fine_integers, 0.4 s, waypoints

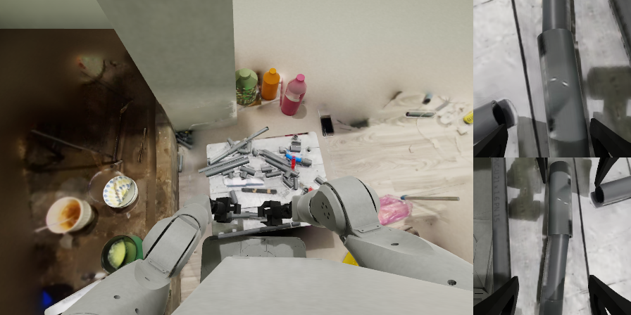R 279 -35 70, -3 63 -78, 100 5 0, 61. L 297 107 29, -2 -53 -84, -100 6 -1, 69. Base. Camera 166 59 1173, 34 2 -94, 1 -100 -2
27864,-3494,6977,-17804,-18633,-6294,6106,29679,10667,2910,18400,-19562,5436,6897,0,0,0

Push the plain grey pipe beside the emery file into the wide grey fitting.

27723,-3036,6831,-17804,-18633,-6294,6160,29444,10778,2478,18414,-19556,5425,7038,-58,4,-7
